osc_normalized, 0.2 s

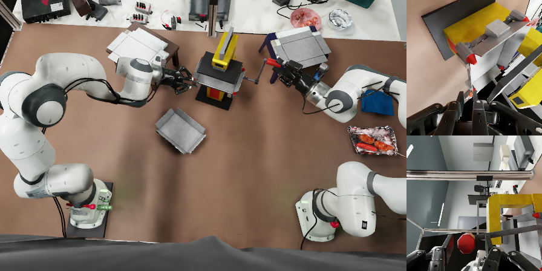R 524 -272 366, 63 78 -1, 0 -1 -100, 51. L 502 70 218, 10 -88 -46, 76 -23 61, 17. Camera -145 14 1286, 35 0 -94, 5 -100 2

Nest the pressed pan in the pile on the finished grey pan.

[-0.149, -0.075, 0.002, 0.000, 0.000, 0.000, -0.17, -0.003, -0.001, 0.002, 0.000, 0.000, 0.000, 0.63]
